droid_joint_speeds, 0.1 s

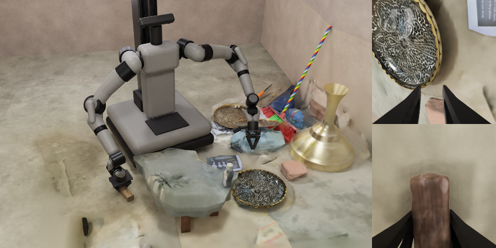R joints -5 54 -28 -88 -122 -70 -4, 252 -344 20, -22 4 -97, -10 99 6, 37. L joints -1 79 -26 -105 -35 -14 -18, 418 334 149, 51 -28 -81, -72 38 -58, 25. Camera 1642 -719 1373, -73 39 -56, 47 88 0

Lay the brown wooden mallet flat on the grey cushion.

[-0.02, 0.05, 0.00, -0.05, 0.11, -0.03, -0.06, 0.71, 0.00, 0.00, 0.00, 0.00, 0.00, 0.00, 0.00, 0.71]
